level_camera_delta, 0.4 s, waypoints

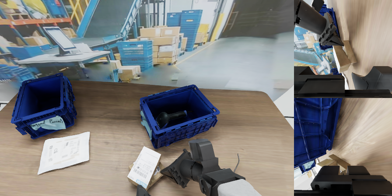R 57 568 170, -45 78 44, 53 63 -57, 0. L -29 529 90, 3 37 93, -9 93 -37, 64. Camera 607, 0 71 70, 100 1 0

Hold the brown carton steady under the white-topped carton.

R508497493499500499500 L440448497487502502506
